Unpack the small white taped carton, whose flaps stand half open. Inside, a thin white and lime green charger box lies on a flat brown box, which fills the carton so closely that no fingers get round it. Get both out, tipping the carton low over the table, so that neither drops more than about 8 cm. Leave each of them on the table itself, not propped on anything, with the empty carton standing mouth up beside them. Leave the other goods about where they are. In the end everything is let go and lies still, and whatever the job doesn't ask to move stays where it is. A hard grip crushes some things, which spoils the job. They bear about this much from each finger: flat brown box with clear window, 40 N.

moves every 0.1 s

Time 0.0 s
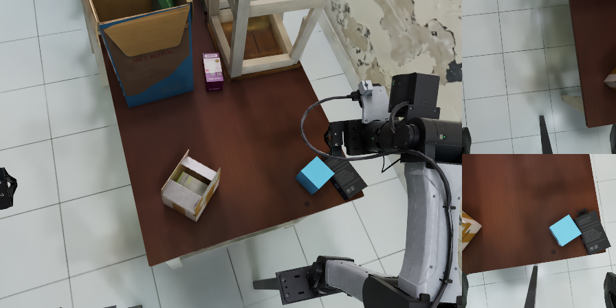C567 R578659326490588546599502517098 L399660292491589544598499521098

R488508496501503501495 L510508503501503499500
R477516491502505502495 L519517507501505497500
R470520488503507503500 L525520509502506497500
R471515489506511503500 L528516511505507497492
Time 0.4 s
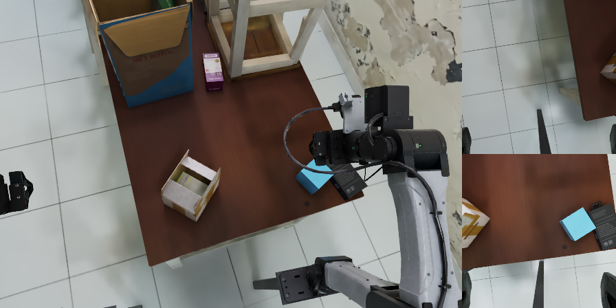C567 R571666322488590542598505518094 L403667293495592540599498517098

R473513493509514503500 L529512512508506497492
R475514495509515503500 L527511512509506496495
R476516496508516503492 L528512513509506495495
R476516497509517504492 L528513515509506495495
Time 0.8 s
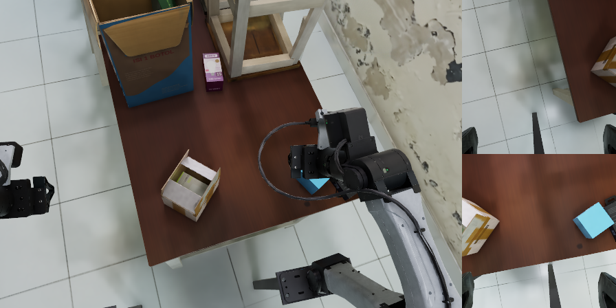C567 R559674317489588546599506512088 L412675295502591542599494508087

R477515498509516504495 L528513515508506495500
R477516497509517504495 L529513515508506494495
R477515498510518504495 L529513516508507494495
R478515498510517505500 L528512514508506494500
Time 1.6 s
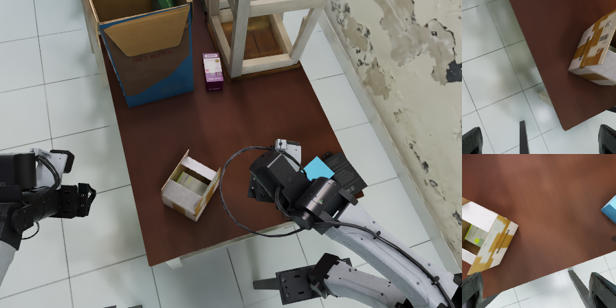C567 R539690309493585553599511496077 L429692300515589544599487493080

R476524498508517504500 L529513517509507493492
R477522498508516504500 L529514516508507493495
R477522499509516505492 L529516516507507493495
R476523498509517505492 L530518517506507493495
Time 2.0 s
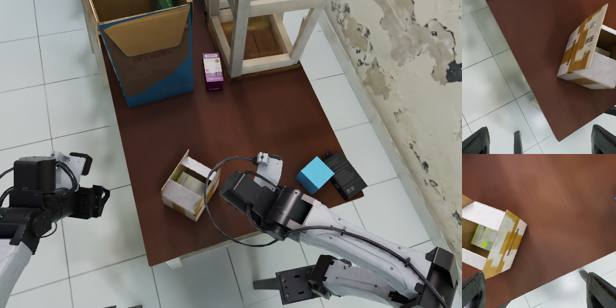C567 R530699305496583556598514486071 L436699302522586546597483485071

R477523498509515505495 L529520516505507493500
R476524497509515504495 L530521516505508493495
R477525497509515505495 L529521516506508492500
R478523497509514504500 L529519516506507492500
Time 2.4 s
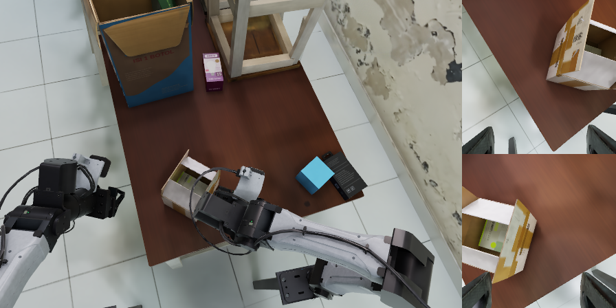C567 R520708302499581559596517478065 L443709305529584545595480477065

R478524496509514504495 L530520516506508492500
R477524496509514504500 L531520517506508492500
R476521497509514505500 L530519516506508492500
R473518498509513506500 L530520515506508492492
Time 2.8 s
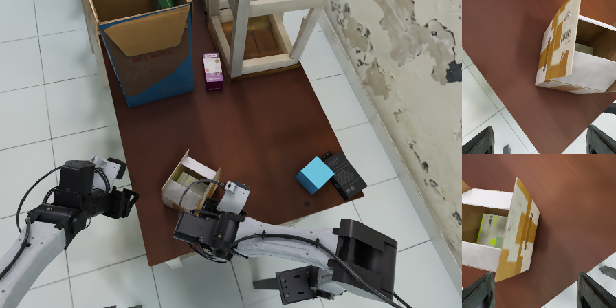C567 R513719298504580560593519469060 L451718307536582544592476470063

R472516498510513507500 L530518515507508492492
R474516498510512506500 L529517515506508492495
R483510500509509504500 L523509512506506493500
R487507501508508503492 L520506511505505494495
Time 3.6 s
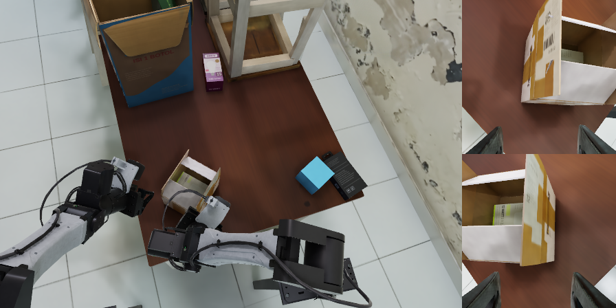C567 R501730294506577564586528458052 L459728311544578544588473461053

R495502502507504499500 L514504504502504495500
R497501502506503499500 L513504503502504496500
R496501502506503498500 L513505502501504496500
R497502502506503498500 L513505501501504496500
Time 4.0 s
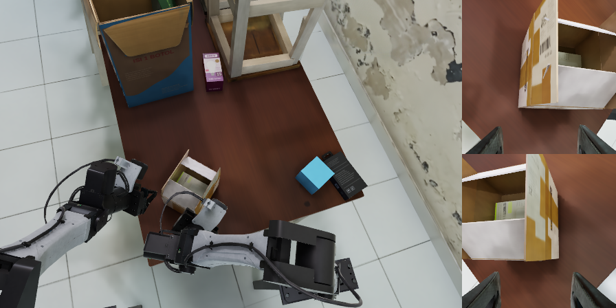C567 R498732294507576564584530455052 L461730313546576545586472459053

R498502501506502497500 L512504501501504496500
R502500502506502497500 L510502500501503497500
R503497503506501497500 L509501500501503497500
R503496504506501497500 L508500499500502497500
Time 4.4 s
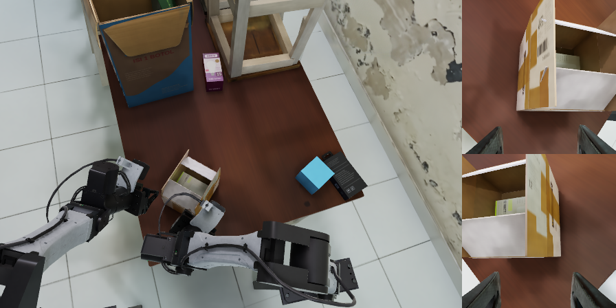C567 R497733293507576565583531454052 L462730313547576545586471457053

R503496503505501496500 L507501499500502497500
R503496503505501496500 L507501498499502498500
R504497503504500496500 L507501498499502498500
R507498502503500496500 L506501498
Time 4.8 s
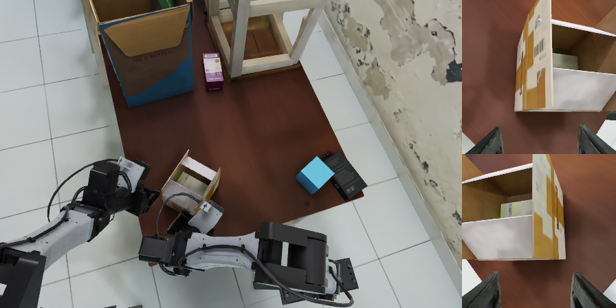C567 R496733294507574567583533455052 L463731313549575544585471457053

R507499501502500496500 L504500499
R506500500501500497500 L502499500
R504501499
R502501499
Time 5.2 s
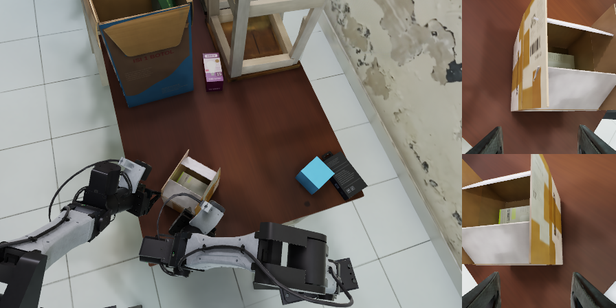C567 R497732294509572569584531456052 L464731312550575543585469456053

R501502499
R501502499
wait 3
R501508506 L505506505
R501514512499501500500 L510513510501501500500
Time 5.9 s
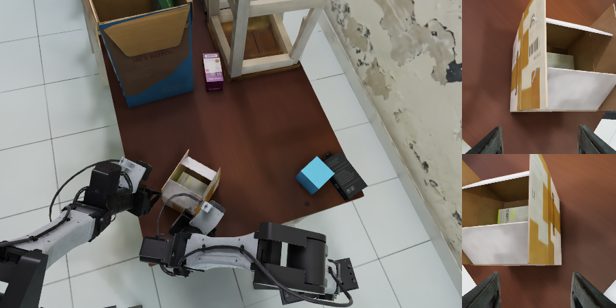C567 R498733294510572569584531456052 L465732312550575543584469456053

R502525522 L517523516
R502532530 L520526524
R501524525 L515512525504499499500
R497520522500498502500 L513506527506498500500
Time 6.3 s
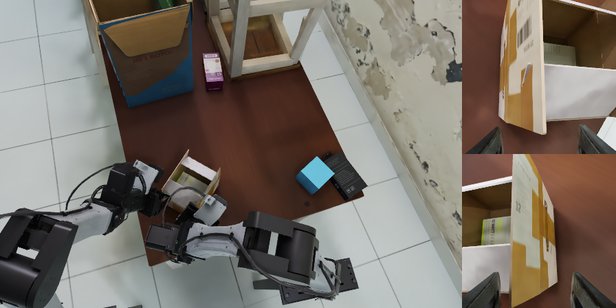C567 R501741300514572568583528453052 L470742313551577537583467455053

R492517520500497504500 L511505528506497500500
R495514514500497503490 L505505526506497501490
R500511509499498502490 L496505521504497502490
R502505503499498502482 L487499518504496502482
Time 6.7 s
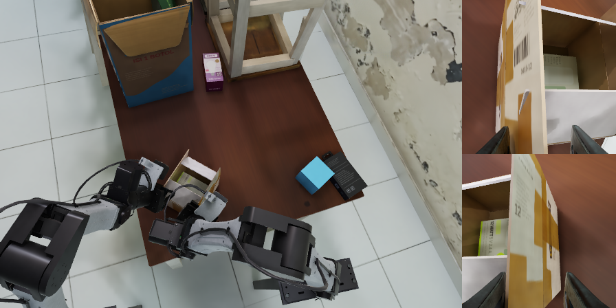C567 R501745304512572568584529454042 L474745317553576539582466454043

R502503500499498503487 L485495520504497502487
R503501499499498503478 L483495519504497502477
R502497499499499503484 L483496518503498502484
R497494501500499504477 L486498513503499502477
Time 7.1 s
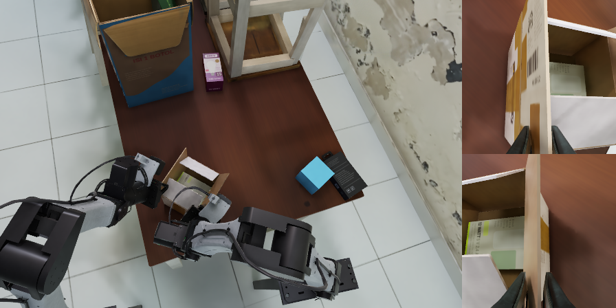C567 R504747303513572569584528454010 L471743321552575542584467456010

R495492502500499504485 L490499509502500502485
R496494501499499504495 L495500506501501502495
R497496501498500504500 L496500504
R497496501498500504500 L496500505
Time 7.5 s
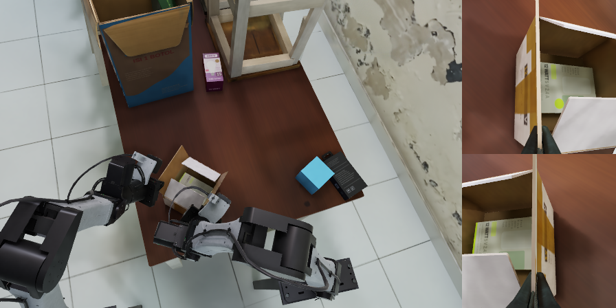C567 R503746303513571569585529455002 L469743322551574543584468456002

R497496501498500504500 L496500505
R495487498500499510498 L496492502496500497499
R493479495501499516498 L496484499492500492499
R494474497501500520498 L495478500487500488499
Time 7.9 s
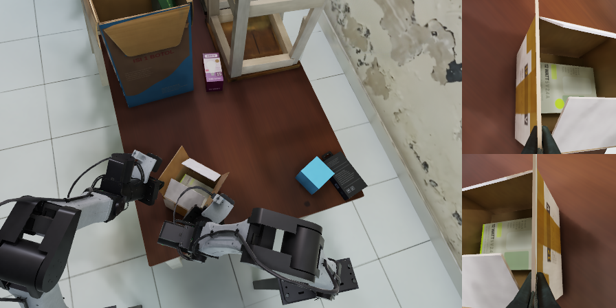C567 R504744303507572569582536455002 L469743321553575538583463458002

R495472501501501522498 L496473504485500487499
R496475505500501522498 L498470508484499488499
R497476508499501521498 L501469511484498490499
R494482507499499515498 L500477509490498493499
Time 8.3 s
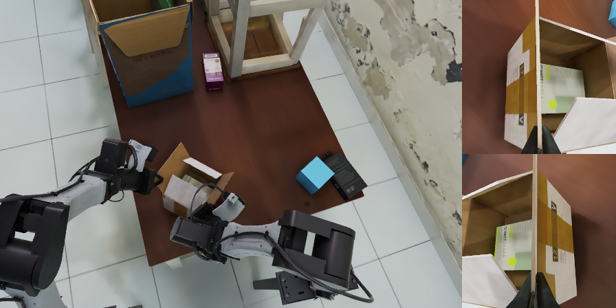C567 R506739302496573568573549452002 L469737323560576527579450464002

R490487505500498510498 L498487505494498495499
R488492503500498506498 L496494502497498497499
R489494503500498505498 L497495503499498497499
R490492504502498504498 L499493504500499497499
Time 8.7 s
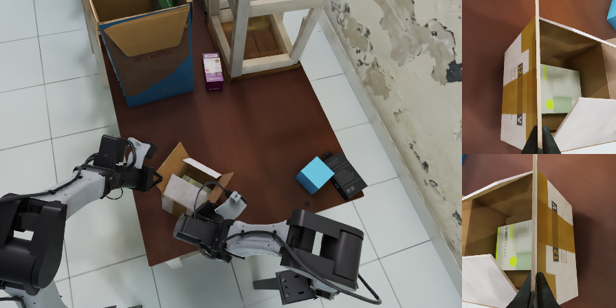C567 R506738302492574566571551451002 L469736323560576523579447469002

R490492505502499504498 L499492505501499497499
R491492505502499504498 L500492505501499497499
R492492504502499503498 L501493505501500497499
R493493503502499503498 L502494504
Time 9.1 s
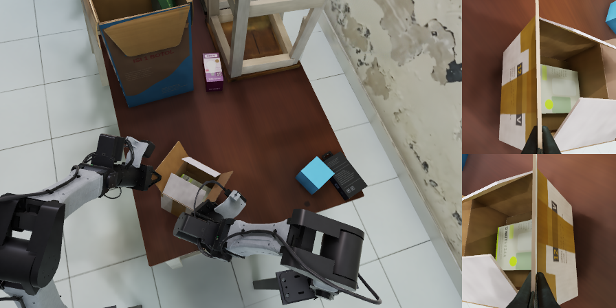C567 R505737303491574567570552452002 L468735324561576523578446470002

R493494502502499503498 L503495503
R494495502501500503498 L503496502
R494496501 L503497501
R495496501 L503497501
R495496501 L503497501
R495496501 L503497501
R495496501 L503497501
R495496501 L503498501
R495497501 L502498501
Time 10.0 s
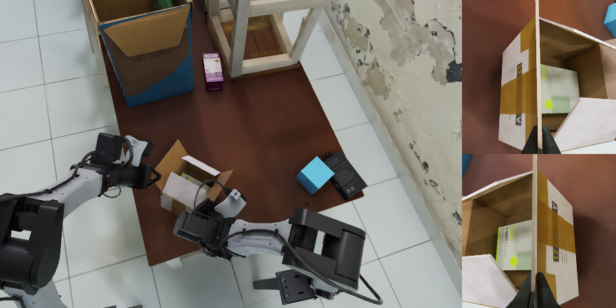C567 R505737304491574567570553452002 L468734324562575523578445470002

R495497501 L502498501
R495498501 L501498501
R495498501 L501498501
R495498501 L501498501
R495498501 L501499501
R495498501
R495498501
R496498501
R496498500
R496498500
R496498500
R497499500 L501499501
R497499500 L502499501
R497499500 L502499501
R497499500 L502499501
R497499500
R497499500
R497500500
R497500500
R497500499
R497500499
R497500500
R501496502499498508498 L500496501494496497499
R504492504498497515498 L498492502487493494499
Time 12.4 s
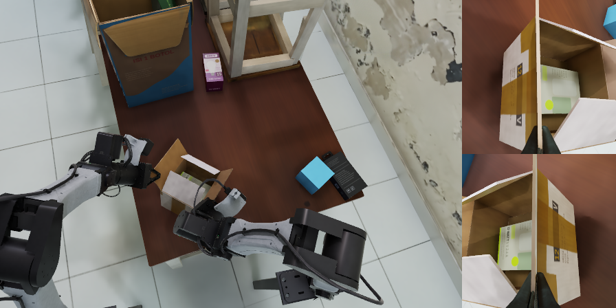C567 R505736304490573568570553452002 L467734325562575524578445470002

R507490507496496522498 L497491502481489491500
R507492505493494525498 L495494498475486489499
R505498503490492524498 L493500493471484489499
R505504500488491522498 L493503490469484489499
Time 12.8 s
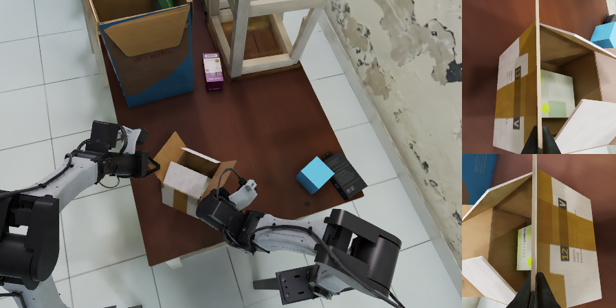C567 R508730311472568568554569452002 L467729330566572522575435488002

R505507499487491522498 L494503489469483489499
R505508499486492521498 L494504488469483489499
R504508499484492521498 L495505488469482490499
R504508499483492520498 L496506488469482490499
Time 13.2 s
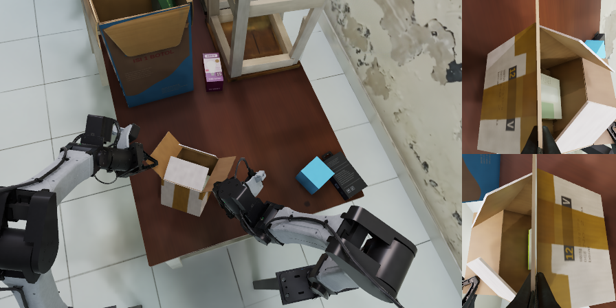C567 R509729315458567562542575448002 L466727332570569519568428510002

R503509499482492520498 L497507488469482490499
R503510498481492519498 L498507488468482490499
R503513498479493517498 L499508488468482490499
R502516496477492515498 L498509488468481490499
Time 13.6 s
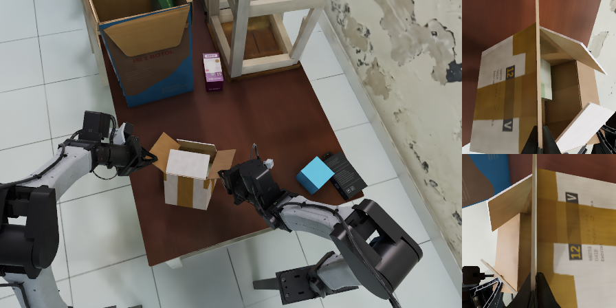C567 R511725323444562555525576440002 L465726335573565519556426538002

R498519497475490514498 L495512487467480491499
R497521498474490513498 L494513488467480492499
R496524498473489511498 L495515490467480492499
R497528494472487509498 L496517489467480491499
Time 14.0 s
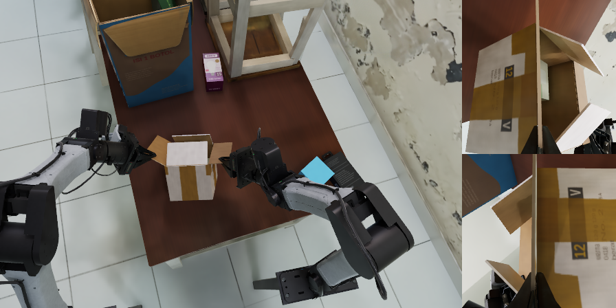C567 R511723331435559548515572432002 L464725337574564521543431558002

R496532492471486507498 L495520488467479491499
R496535490469485506498 L495521488466478491499
R495538489468485505498 L494523488466478491499
R495539488467485504498 L494526488465478491499
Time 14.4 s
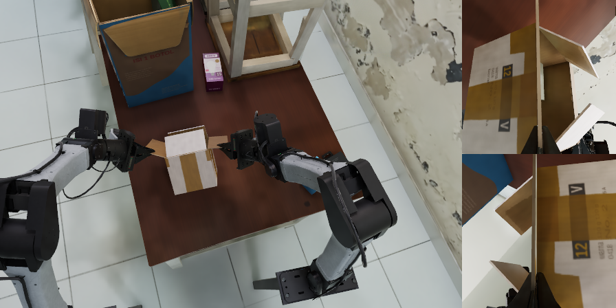C567 R509725344428560535511560421002 L462728341574563526522442578002

R495541485466485503498 L494527489465479491499
R495542483465486503498 L493528490465480491499
R495542481465487502498 L492527492465481491499
R495542478465487502498 L490526493465482492499
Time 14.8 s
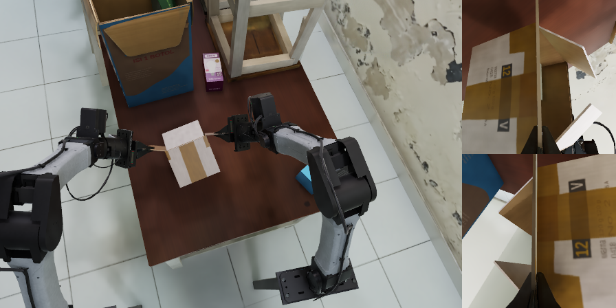C567 R507728354426563523512546412002 L461732345573562527504456589002

R495542475464489501498 L489527493464484492499
R495542471462490501498 L489528491463486492499
R495543467461491501498 L490531487462488492499
R495544464460492501498 L491533483461489493499
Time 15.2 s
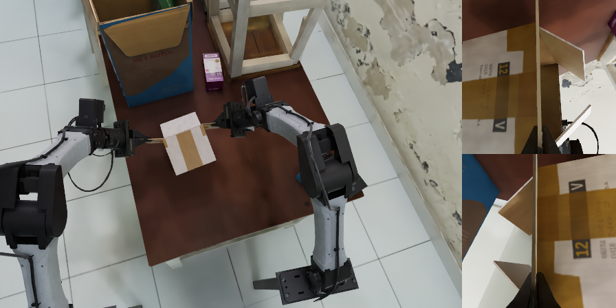C567 R504731363426566514513534407002 L458734354574562527492468594002

R496542461460493501498 L492533480461490493499
R497540460459493501498 L493531477460492493499
R498535458459494501498 L495528476461493494499
R499532456460495501498 L496526474461494494499
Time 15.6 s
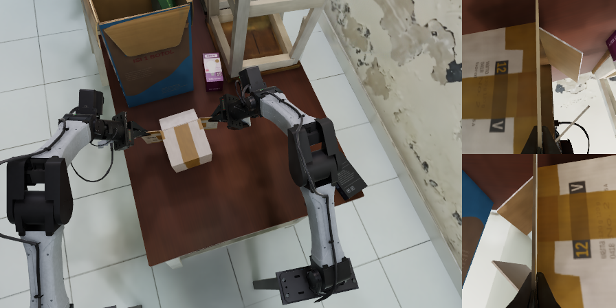C567 R502735369428569505513521403002 L456737360574562524485481597002

R501530452460495501498 L497524470462495494499
R501528451461496502498 L498523467463496495499
R500527448464495503498 L499523462466497496499
R501527447465496503498 L499523461467497496499
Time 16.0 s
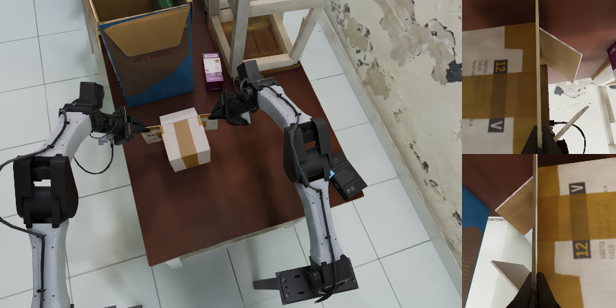C567 R502736371429571499513511402002 L455738363575563519483491598002

R500526448465496503498 L499523462467497496499
R500525451466496503498 L498522465468497496499
R499525452467496503498 L498522465469497496499
R500524450466496503498 L498522463468497496499
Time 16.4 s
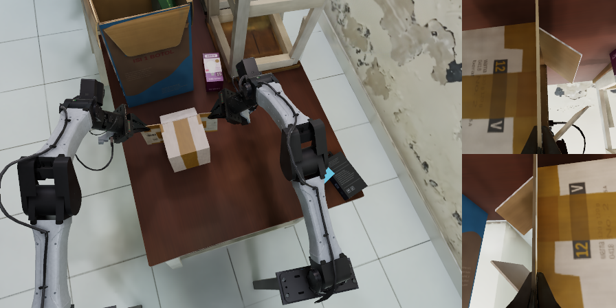C567 R502737373430571495513506401002 L455739364576563516483496598002

R500524449467496504498 L499522463469497496499
R500524449467496504498 L499521462469497497499
R500524449467497504498 L499521461469497497499
R500523450469497504498 L499520461470497497499
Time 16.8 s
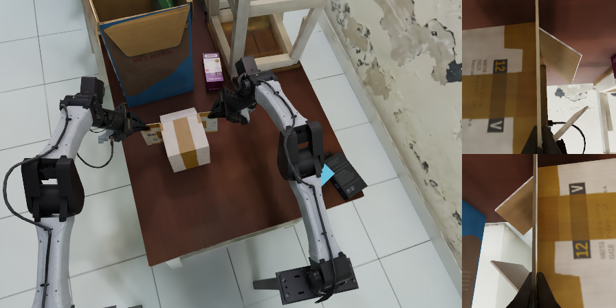C567 R502737373430571493513503401002 L455739365577563514483500598002

R500522449470497504498 L499521461471497497499
R500522449471496505498 L500520460472497497499
R499522450471496505498 L499520460473497497499
R499521451472496505498 L499520461473497497499
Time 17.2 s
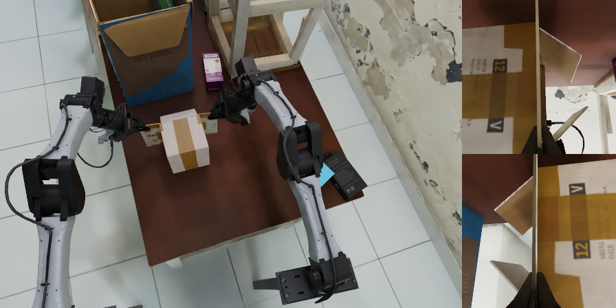C567 R502738372430571491513499401002 L455740364576564512482503598002

R499519452473497504498 L500520462474498497499
R500513456475497504498 L501517465477498496500
R500505463479498503498 L501510469481499496499
R499497471483499504498 L501502475485499497499
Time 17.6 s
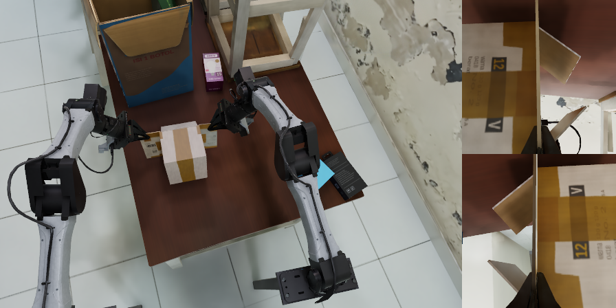C567 R502744365430569480515487402002 L455745359576564505480515597002

R499491478487500503498 L501497481489500497499
R498489484490500503498 L500496486491500497499
R498489489493500502498 L501496490494500498500
R499489494496500502498 L501496494496500498499
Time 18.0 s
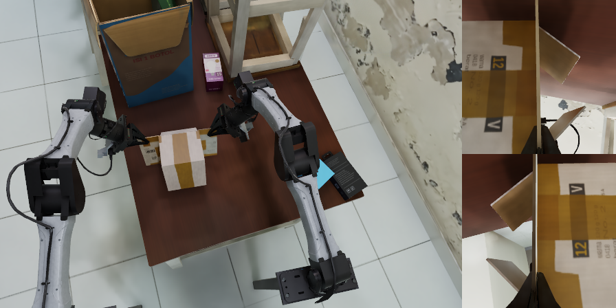C567 R502744361429565474516479404002 L454745355577563501480523595002

R499491498 L501497498
R499492501 L501497500
R499494503 L501498501
R499494504 L501498502
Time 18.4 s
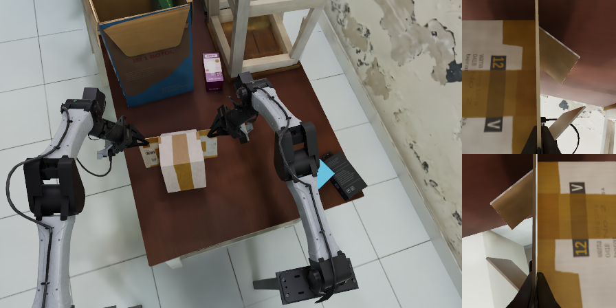C567 R502743360428564472516476404002 L454745354578563499480526594002

R499494504 L501498503
R499495504 L501498503
R500495504 L501499502
R500496504 L501500502
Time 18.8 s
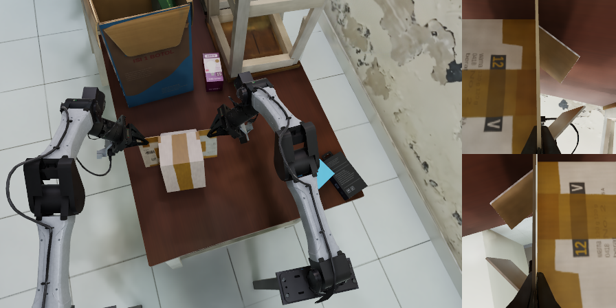C567 R502743360428564472516476404002 L454744354578563499480526594002

R500496503 L501500502
R500496503 L501500501
R500497503
R500497503
R500497503
R500497503
R500497503
R500497503
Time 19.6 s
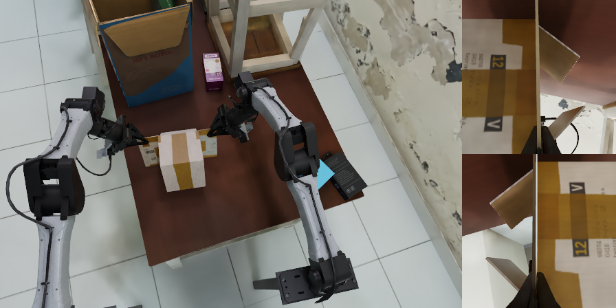C567 R502743360428564472516477404002 L454744355578562500480525595002

R500497502
R500498501
R500498501
L501502499
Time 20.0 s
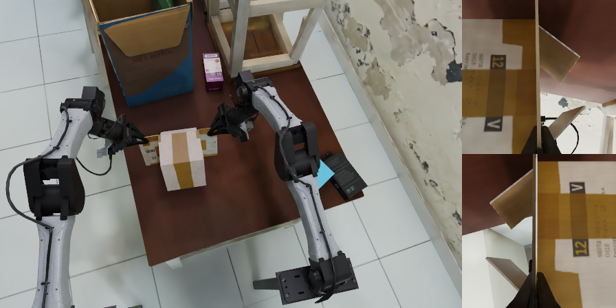C567 R502742361428564473516477404002 L454744355578562501480524595002

L501502498
L500502498
L500502498
hold
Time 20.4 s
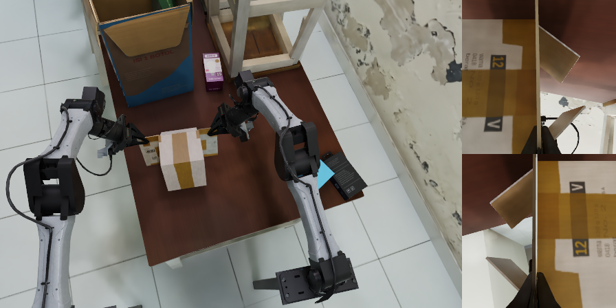C567 R502742361428564473516478404002 L455744355579562501480524595002

hold
R499500499 L500501498
R499501499499500500498 L500502498
R499502499 L500502498498500501499
R499502498497500500498 L499502498497500501499
R499502498497500500498 L499502498497500501499
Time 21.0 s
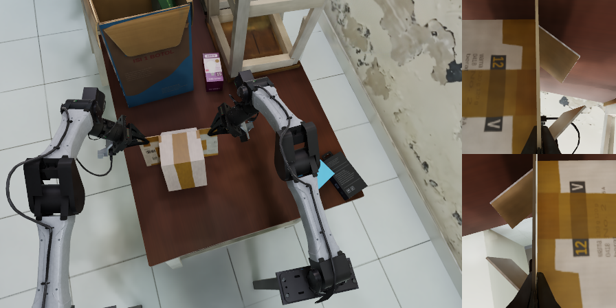C567 R502742361429565473516478404002 L455745355579561500481524595002

R499503498496500500498 L499503498496500501499
R499506495495500500498 L499506496495500501499
R499510493494500500498 L500509494494500501499
R499514491493500500498 L500514492493500501499
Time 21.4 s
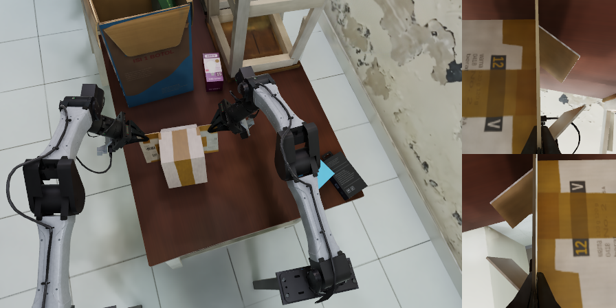C567 R502739362429565474516479403002 L455742356579561501481523595002

R499515492493500500498 L499514492493500501499
R499515492494500500498 L499514492493500501499
R499515493494500500498 L499514492494500502499
R499516492494500500498 L499515492494500502499
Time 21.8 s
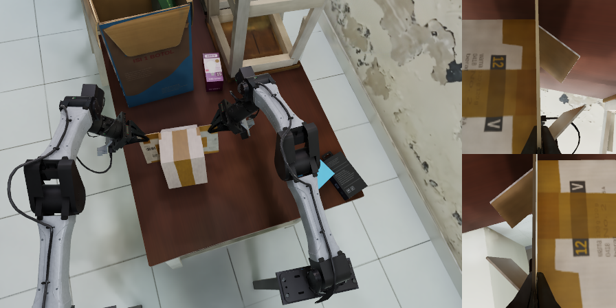C567 R503739362429565474516478404002 L455742356580560501481524595002

R499515493495500500498 L499513492494500502499
R499511494496500500498 L499510494495500502499
R499505496 L499504497497500502499
R499501498 L499500498
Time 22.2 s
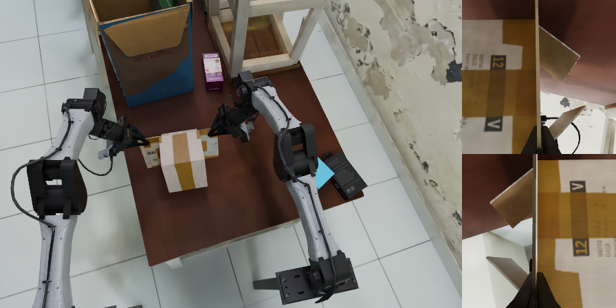C567 R503743360429564471515474405002 L455745355580560498481528594002

hold
hold
hold
hold
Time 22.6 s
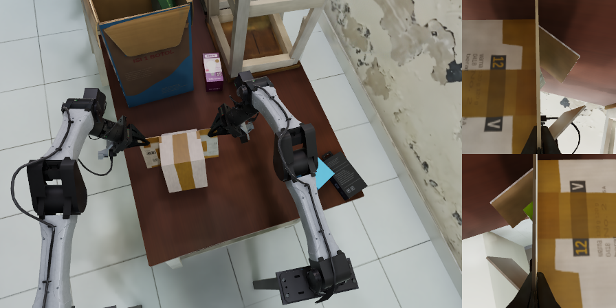C567 R503743360429564471515474405002 L455745354580560498481528594002

hold
hold
hold
hold
